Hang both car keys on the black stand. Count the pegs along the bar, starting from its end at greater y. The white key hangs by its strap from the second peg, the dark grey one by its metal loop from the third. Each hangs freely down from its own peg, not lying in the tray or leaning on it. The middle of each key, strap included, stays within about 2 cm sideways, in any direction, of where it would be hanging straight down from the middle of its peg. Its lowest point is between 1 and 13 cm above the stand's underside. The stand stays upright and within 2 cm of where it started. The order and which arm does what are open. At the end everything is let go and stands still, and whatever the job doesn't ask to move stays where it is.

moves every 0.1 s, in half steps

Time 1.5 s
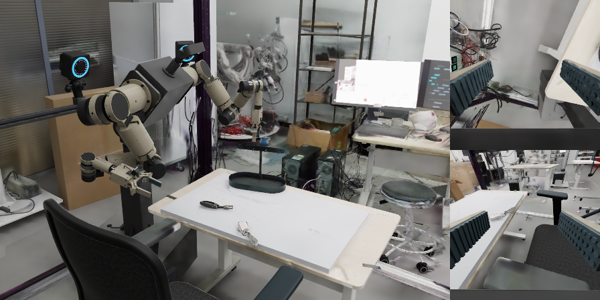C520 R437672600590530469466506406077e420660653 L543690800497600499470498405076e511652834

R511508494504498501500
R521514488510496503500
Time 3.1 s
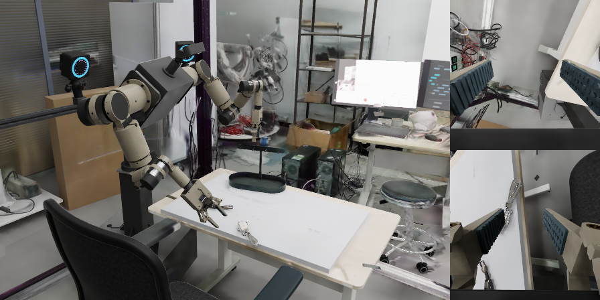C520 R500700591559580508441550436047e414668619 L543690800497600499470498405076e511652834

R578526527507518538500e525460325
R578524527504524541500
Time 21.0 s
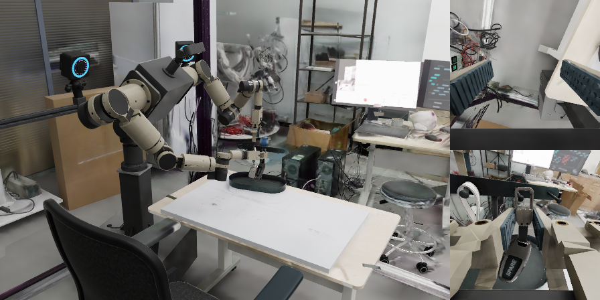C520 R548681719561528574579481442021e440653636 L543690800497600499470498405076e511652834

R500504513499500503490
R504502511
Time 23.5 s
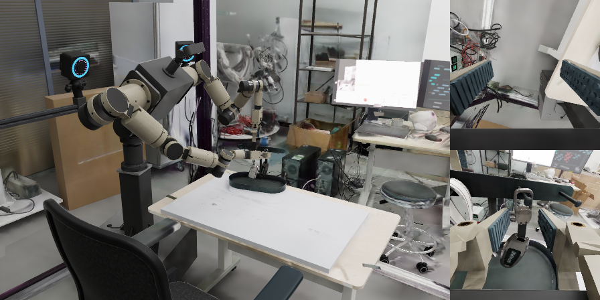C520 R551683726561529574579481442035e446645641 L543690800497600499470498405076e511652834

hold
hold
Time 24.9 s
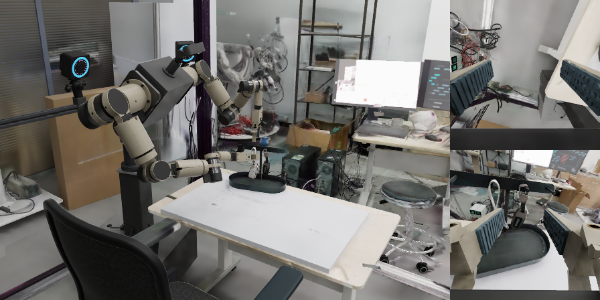C520 R535678707561529573579481442048e437655608 L543690800497600499470498405076e511652834

hold
hold
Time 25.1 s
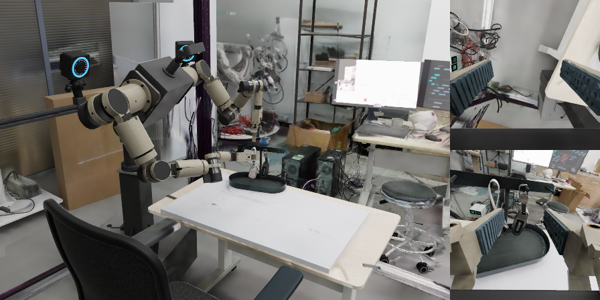C520 R536678707561529573579481442048e437655608 L543690800497600499470498405076e511652834

hold
hold
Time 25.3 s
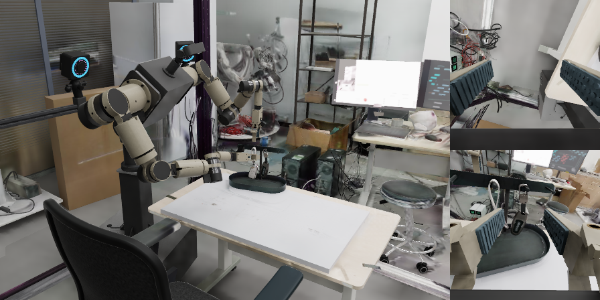C520 R536678707561529573579481442048e437655608 L543690800497600499470498405076e511652834

hold
hold
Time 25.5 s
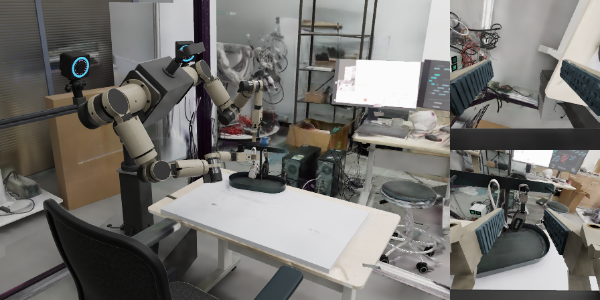C520 R536678707561529573579481442048e437655608 L543690800497600499470498405076e511652834

hold
hold
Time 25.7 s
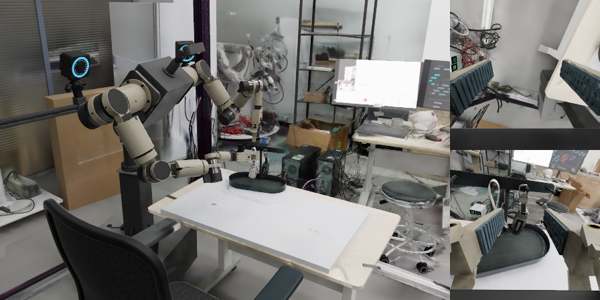C520 R536678707561529573579481442048e437655608 L543690800497600499470498405076e511652834

hold
hold
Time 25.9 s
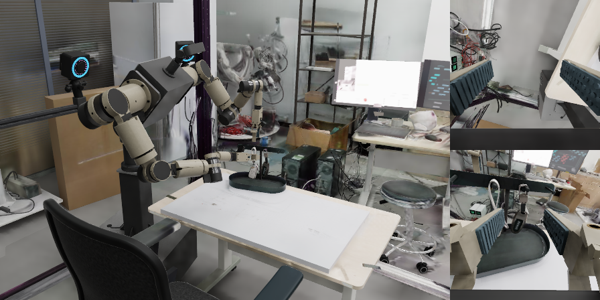C520 R536678707561529573579481442048e437655608 L543690800497600499470498405076e511652834

hold
hold
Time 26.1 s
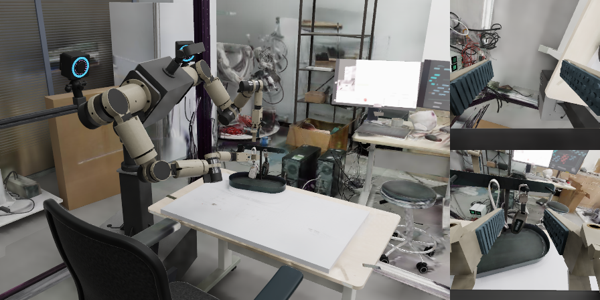C520 R536678707561529573579481442048e437655608 L543690800497600499470498405076e511652834

hold
hold
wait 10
done
